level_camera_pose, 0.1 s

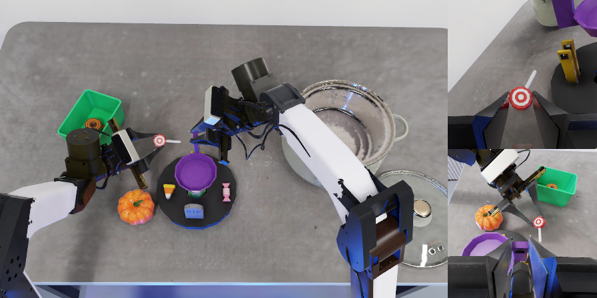R -48 714 423, -77 64 2, 3 0 100, 19. L -145 809 462, 71 36 61, 43 47 -78, 29. Camera 904, 1 88 48, 100 -1 0
R488679356423564502503500600019 L464702366571536561543547422029

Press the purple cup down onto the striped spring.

R487681356423564503503499600000 L464702366571536561543547423000
